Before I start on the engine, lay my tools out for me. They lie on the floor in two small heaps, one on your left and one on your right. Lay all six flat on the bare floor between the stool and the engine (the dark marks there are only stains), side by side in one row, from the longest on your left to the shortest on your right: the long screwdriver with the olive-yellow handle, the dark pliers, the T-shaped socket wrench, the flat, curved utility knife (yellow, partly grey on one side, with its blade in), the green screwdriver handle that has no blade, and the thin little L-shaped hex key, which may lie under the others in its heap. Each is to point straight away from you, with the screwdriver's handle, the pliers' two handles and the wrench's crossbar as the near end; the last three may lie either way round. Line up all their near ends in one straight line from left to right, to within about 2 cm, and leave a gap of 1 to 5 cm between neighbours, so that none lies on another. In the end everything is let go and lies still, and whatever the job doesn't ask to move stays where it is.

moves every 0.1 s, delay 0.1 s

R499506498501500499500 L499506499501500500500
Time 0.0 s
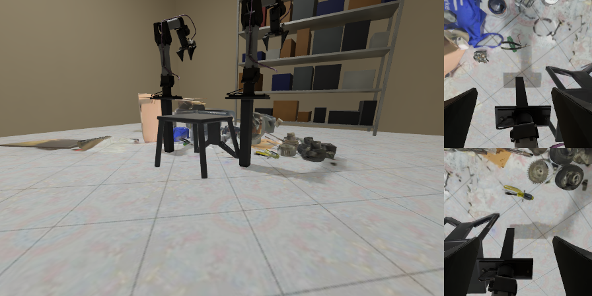C514 R580419567524588542587500451087 L427418651525587542587498451087

R499512497502500498500 L497512497502500499500
R499529495502498498500 L496528497502502499500
R500541493503496498500 L494539496503503500500
R500559490502490500500 L492557496499507501500
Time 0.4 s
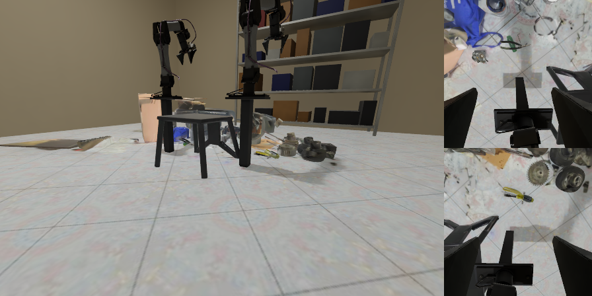C514 R581427567524587543587500451087 L427426651525588541587499451087

R500570491502484501500 L491569497497511503500
R498579492502477503493 L491581497492516505500
R497583494502471504493 L492588497489519506500
R496584495503468505492 L492586497489521506500
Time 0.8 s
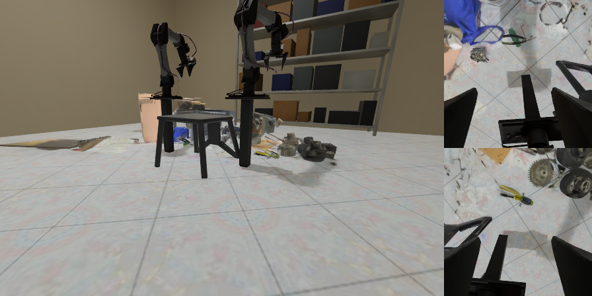C514 R582454563518587546593501462082 L424452650523591533582500443087

R495585496504466505500 L491585496490522506500
R493584496505465505494 L491581495492523506495
R492581495506465505500 L491578495494523506495
R494577496508465504494 L490579494494523506500
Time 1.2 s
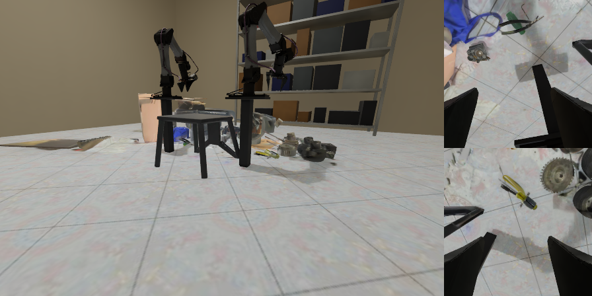C514 R582484560498588548599508490074 L421482649520596518569499428084

R495577497509466503500 L489579493493523507500
R499576499510466502495 L488579493493522508500
R504574502510466501500 L486579494494522509500
R505574502510467501500 L487578499497522510500
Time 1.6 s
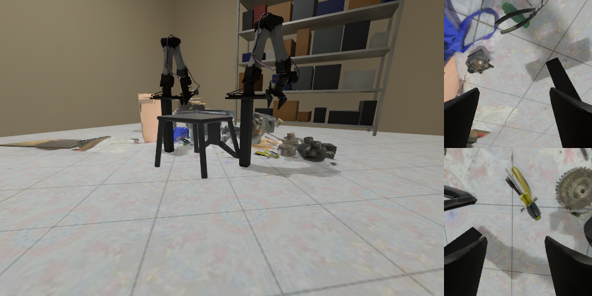C514 R580513556476585547596515522068 L418509648516598507552498415082

R512574505511468499500 L489577504498523511500
R512575503511469499500 L488578502498522511500
R508577500510470500500 L489579501498522511500
R508573500510475500500 L491573507500518509500
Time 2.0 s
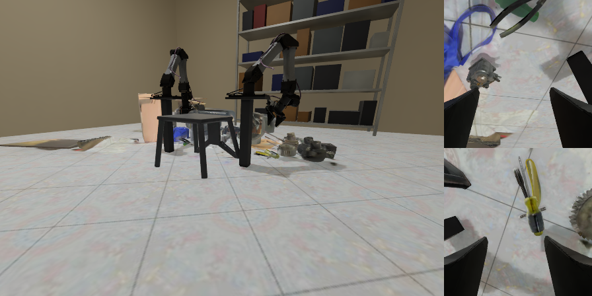C514 R580540554457581539584520551067 L414538646507600500535498406082

R508569499508480499500 L493568509501515507500
R509558499507486497500 L494556509502511504500
R510550499506490496500 L496547508502508503500
R509536500505494497500 L498533508502506501500
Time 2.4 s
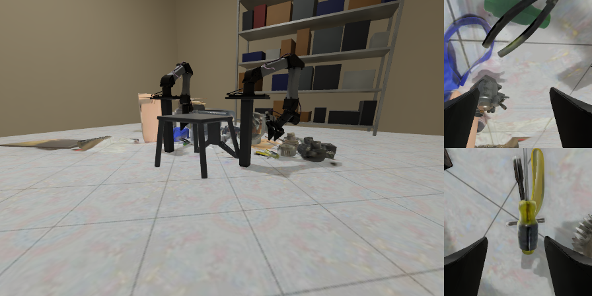C514 R581563553448578534572518567067 L411560645500600498522498402082

R509527501504497497500 L499525509503504500500
R508509502503499498500 L501508510503503500500
R508496503 L502496510502502500500
R507493503 L502494510
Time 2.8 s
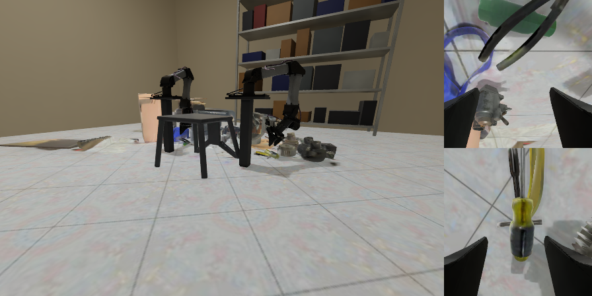C514 R582570552449579534570515570067 L410567645498600499519499402082

R507494503 L503495512503501499500
R508494503 L503495512503502499500
R508494503 L504495512503502499500
R508494503 L504495512503502499500
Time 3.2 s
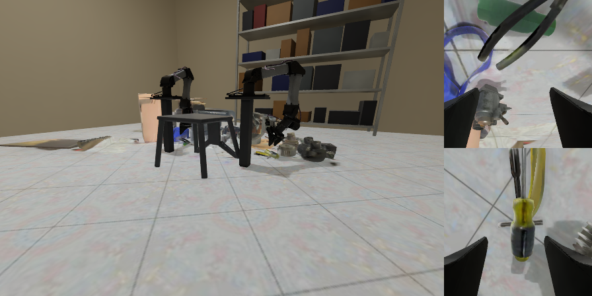C514 R582570552448579534570516570067 L410567645498600498519499402082

R508494503 L503495512503501499500
R508494504502500498500 L503495512503501499500
R507495504 L503496510
R504497503 L502497506
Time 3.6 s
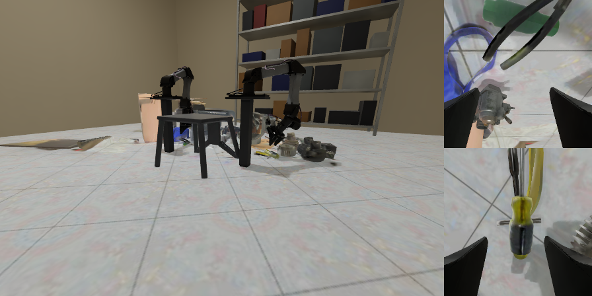C514 R583569552449579534570514570067 L411566647499600500518500402082

L501499503
L501500502
L501500502
hold
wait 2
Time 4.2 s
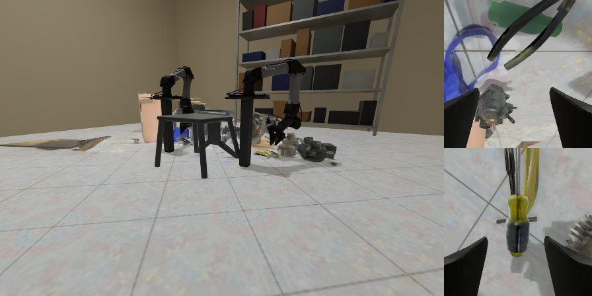C514 R584568553450579535570513570067 L411566648499600501517501402082

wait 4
R499507498
R498515495500501501500
R499529493499503501500
R497543490499504501500
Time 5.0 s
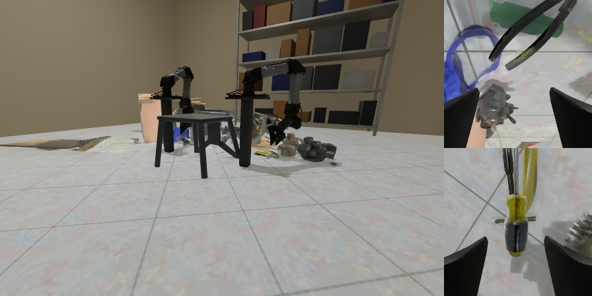C514 R585569553450579536570512570067 L411566648499600501517501402082

R490548489498503502500
R486545489497502503500
R489535493498501502500
R493527494
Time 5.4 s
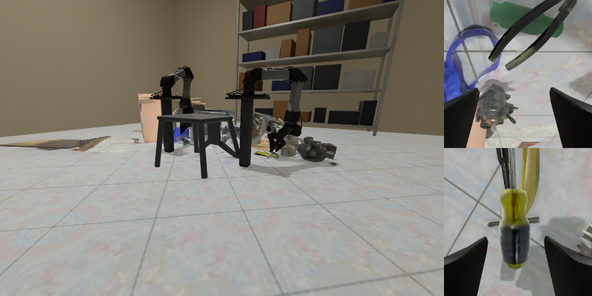C514 R584582551451579537572513568067 L411566648499600501517501402082

R496518496
R498512497
R496509496
R493509495
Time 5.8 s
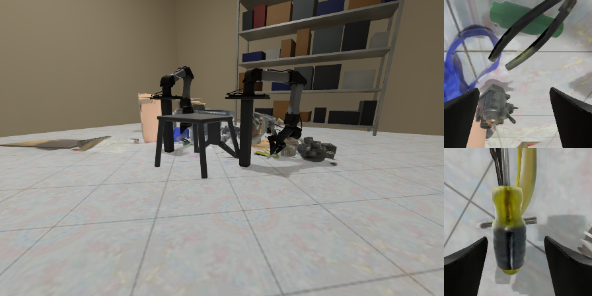C514 R586584552452579538572512568067 L411566648499600501517501402082

R491509494
R491509494
R491509494
R491509494
R491508495
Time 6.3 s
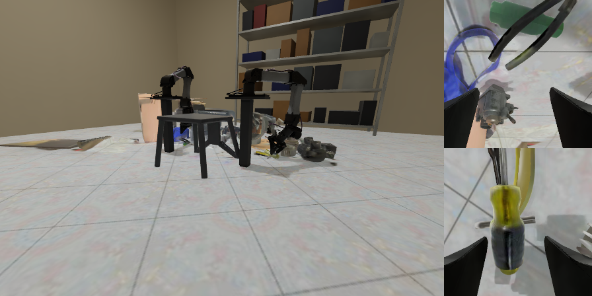C514 R586585552452579538572512568067 L411566648499600501517501402082

R493505496
R498503498
R500501499
hold
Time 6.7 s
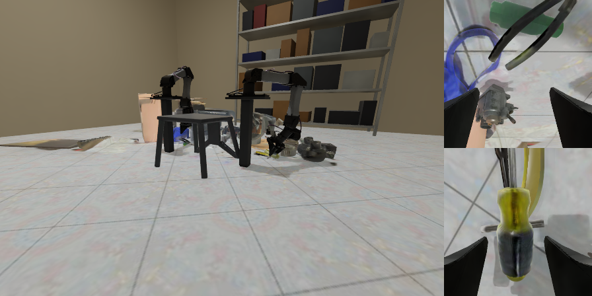C514 R584586551451579537572514568067 L411566648499600501517501402082

hold
hold
R499500499500500499460
R499500500500500499460
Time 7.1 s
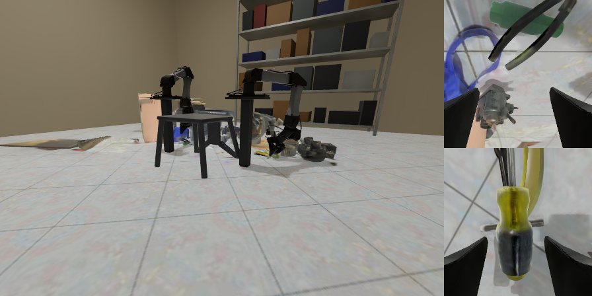C514 R584587550451579537572514568058 L411566648499600501517501402082

R499500500500500500470
R499499500500500500483
R499499500500500500483
R499499500500500500483
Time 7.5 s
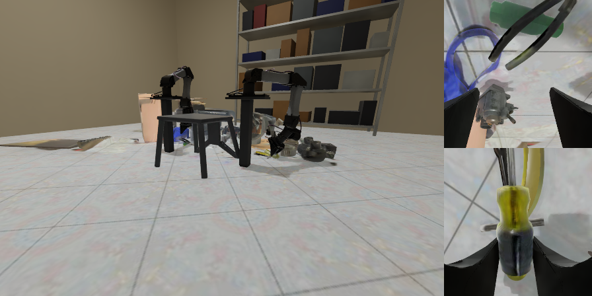C514 R584587550451579537573514567036 L411566648499600501517501402082

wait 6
R502500501
hold
R506490503501500498490
R510481505501500497490
R509465507
R509452511502500497490
R493450524503504496490
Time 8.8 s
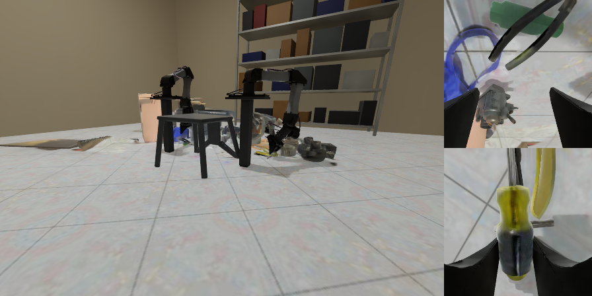C514 R581581549450579536573516567036 L411566648499600501517501402082

R472454536503507496490
R444465544501513502490
R426475544499520508490
R421483542497527512490
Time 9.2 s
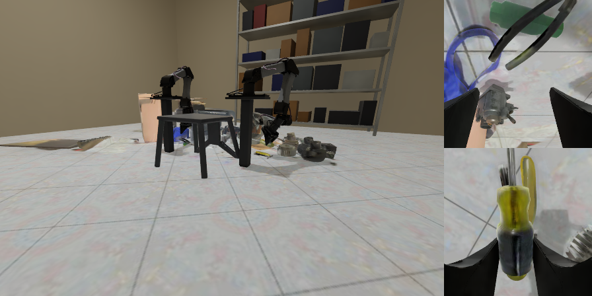C514 R573569560462583542576503565036 L411566648499600501517501402082

R420485541495532514490
R419488539493535516490
R418493532490537517490
R418500523487539517490
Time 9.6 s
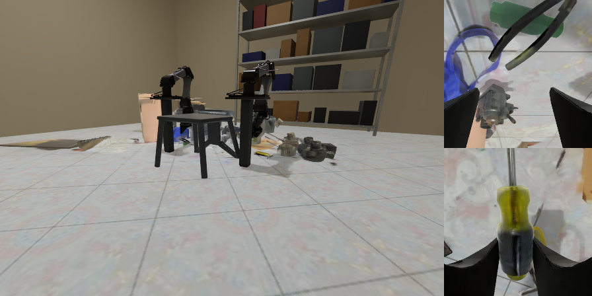C514 R548563579469578555587500549036 L411566648499600501517501402082

R423503521486540515490
R430503526488541512490
R436501535492542508490
R440500543495542505490
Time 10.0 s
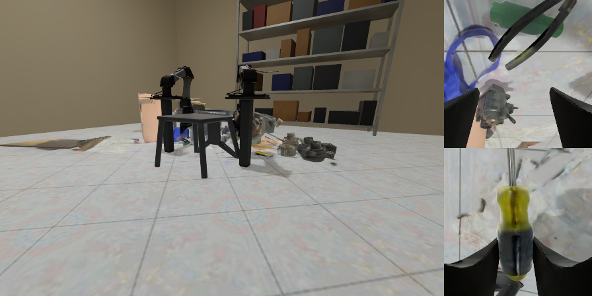C514 R520564584474582551596517523036 L411566648499600501517501402082

R442498547498541503490
R439490558503540502490
R435483566507539503490
R431478571510538504490
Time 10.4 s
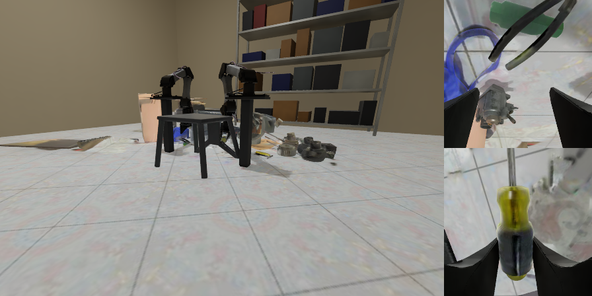C514 R499569590491589545598516489036 L411566648499600501517501402082

R428476572511536504490
R426480571512531504490
R425487567512527505490
R440511550509520503490
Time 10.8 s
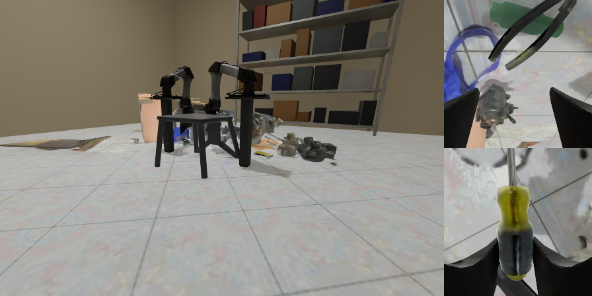C514 R475565609504587549591517462036 L411566648499600501517501402082

R457532533506514501490
R480544517504509499490
R494544509503506499490
R499530506503504498490
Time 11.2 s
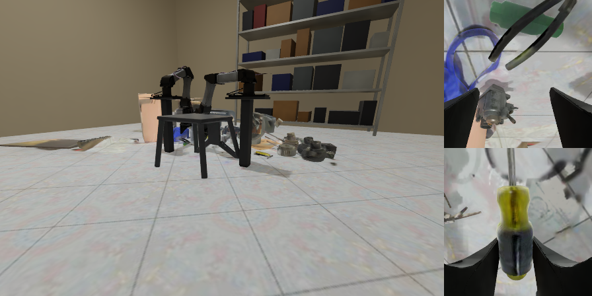C514 R461576619508586551585521451036 L411566648499600501517501402082

R498518508504502499490
R496504511505501499490
R495498512505501499490
R495495511505501499490
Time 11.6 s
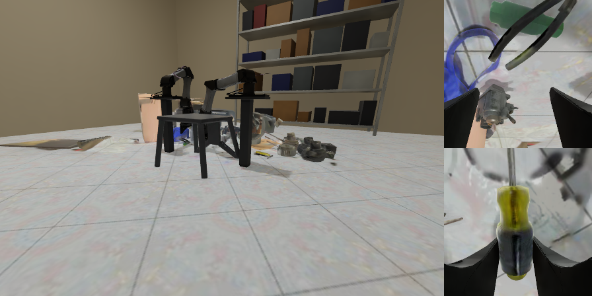C514 R462583618509586550584520450036 L411566648499600501517501402082

R497496509504501499490
R498498507504501498490
R498498507504501498490
R498498506503501498490
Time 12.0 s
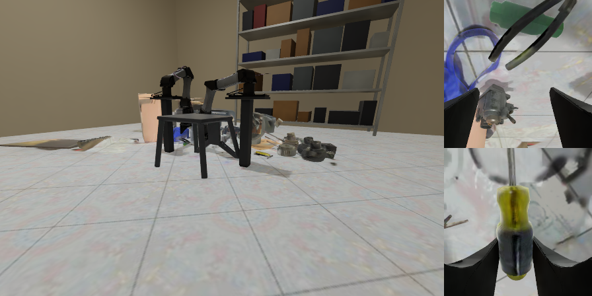C514 R461583620509585551584521450036 L411566648499600501517501402082

R498499503
hold
hold
R501501498
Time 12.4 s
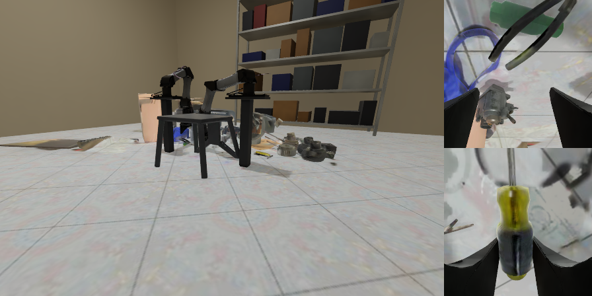C514 R461582621511584553584521450036 L411566648499600501517501402082

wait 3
R500507495499499501490
R499513491
R499516492
R499517494
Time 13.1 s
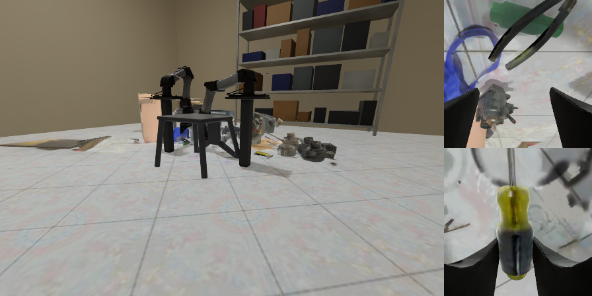C514 R461584620511584553584521450036 L411566648499600501517501402082

R497510499
R496503503
R496501503
R497501501
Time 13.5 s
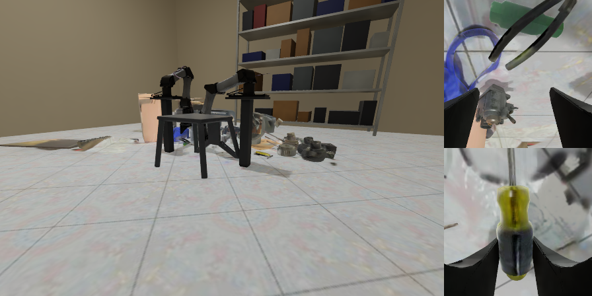C514 R462588618511584553584520450036 L411566648499600501517501402082

R497500501
R497501501
R497500501
R498501500
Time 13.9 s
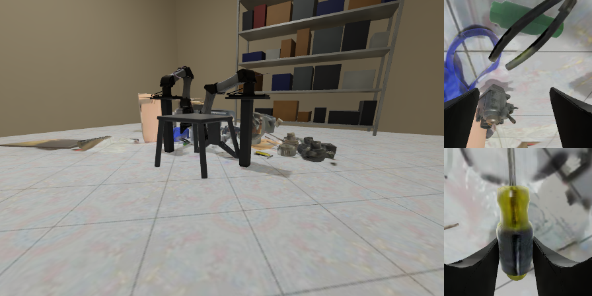C514 R461588619511584553584520450036 L411566648499600501517501402082

R498501500
hold
hold
hold
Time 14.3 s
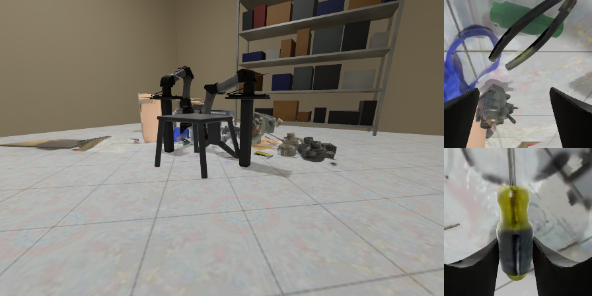C514 R461588619511584553584521450036 L411566648499600501517501402082

hold
R499501500499499501528
R499500500499499501528
R501500499499500500521
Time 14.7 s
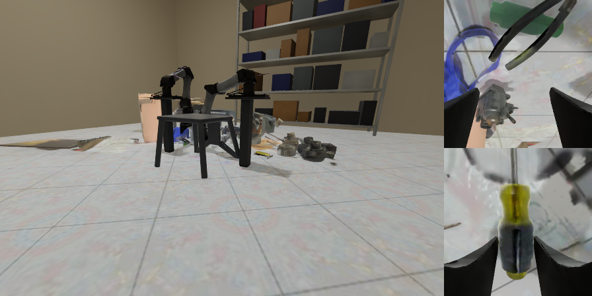C514 R460588619509585553584522450052 L411566648499600501517501402082

R503500500
R504500501
R504499501
R503499501
R503499500
R502499500
R502500500
R502499500
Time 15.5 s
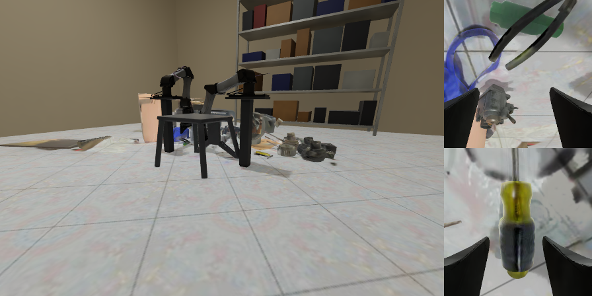C514 R460588618509585552584522450063 L411566648499600501517501402082

hold
hold
hold
hold
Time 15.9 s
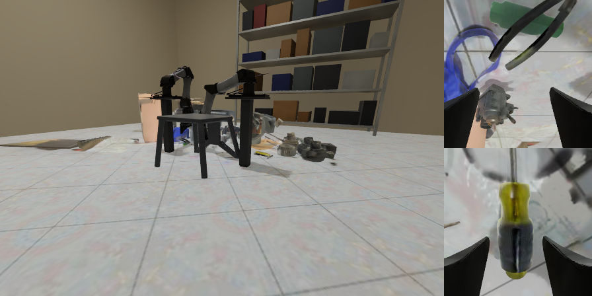C514 R461588618510585552584521450063 L411566648499600501517501402082

R494488507502500501500
R488477514504500503500
R490475513503500503500
R491472512503500503500
R490465514504500504500
R489461515505500504500
R495458509503499503500
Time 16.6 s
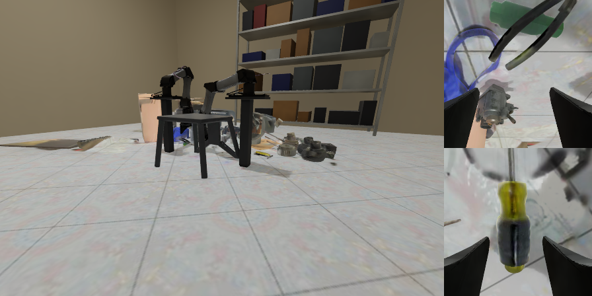C514 R461585618510585552584521450063 L411566648499600501517501402082

R502458503502499502500
R521456493501496501500 L505502495500508501500
R537456487500492501500 L510504489499516501500
R556465479495482499490 L511511486499532502500
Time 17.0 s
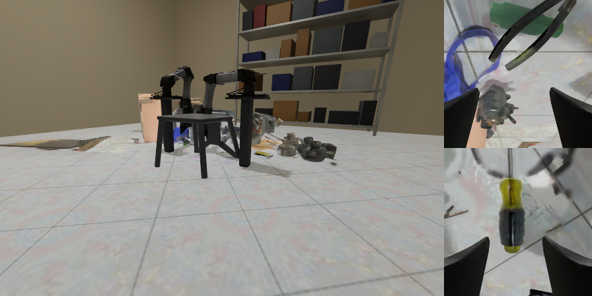C514 R466575614508584554584523451063 L412566648499600501515501401082

R565476474491473497490 L509517484499545503500
R568488467487463494486 L502525482497553505500
R566495463486456493491 L494531476496558507500
R562496464487452493486 L490536478496547507500
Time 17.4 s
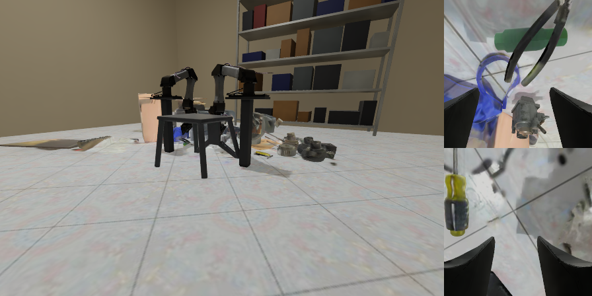C514 R494571601502590543595512471045 L418570649501600506467506406082

R561495467488450493491 L490538481496536506500
R561494468490450492486 L491534483496523505500
R562494469491449492491 L495528490498514503500
R564500461491449491491 L497517494499508502500
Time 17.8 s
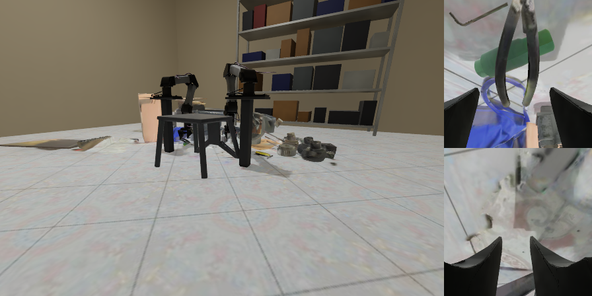C514 R515573588498596527600501504030 L416579646499600504443503418082

R566507455491450491500 L497510494499504502500
R567506456493450490500 L495507491498503502500
R568507458494451489500 L494507490498502502500
R564506458494456490500 L494507489498502502500
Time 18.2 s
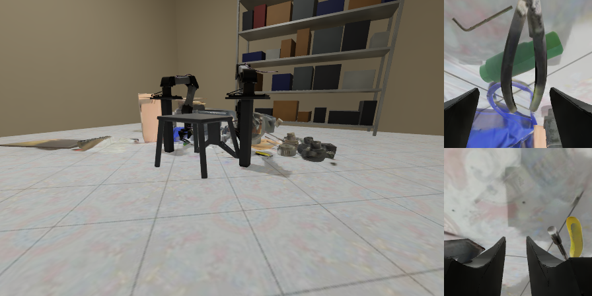C514 R539574575500599517589492544024 L417580648500600505440504420082

R560506462496462491500 L494507489498502502500
R549504468497470494500 L494507489498502502500
R540504471497477497500 L494507489498502502500
R525503479498483500500 L494507490498501502500
